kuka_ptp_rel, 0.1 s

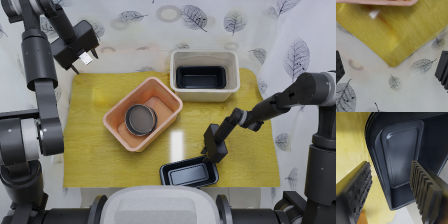R joints 28 88 98 112 22 30 68, 255 -178 99, -37 30 -88, -93 -12 35, 36. L joints -74 111 113 -81 -25 -91 -27, 525 268 443, 0 0 -100, -71 70 1, 80. Camera 73 -32 1182, 34 1 -94, 0 -100 -2

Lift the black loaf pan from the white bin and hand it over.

R: PTP_REL {A1 2.67, A2 1.30, A3 -1.00, A4 -2.61, A5 -0.87, A6 4.79, A7 2.42}
